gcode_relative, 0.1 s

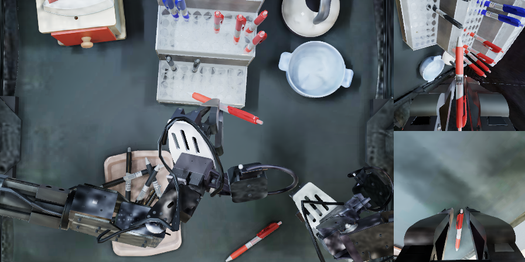R -141 -226 96, 1 1 -100, -76 -65 -1, 16. L 50 -34 248, 72 -41 -56, 67 19 72, 9. Camera 1 1 852, 2 -1 -100, 1 -100 1

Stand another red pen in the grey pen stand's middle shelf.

T1 G91 G1 X0.0 Y0.0 Z0.0 A0.0 B0.0 C0.0 S15.5
T2 G91 G1 X7.6 Y1.9 Z0.7 A-3.4 B0.7 C2.1 S0.0
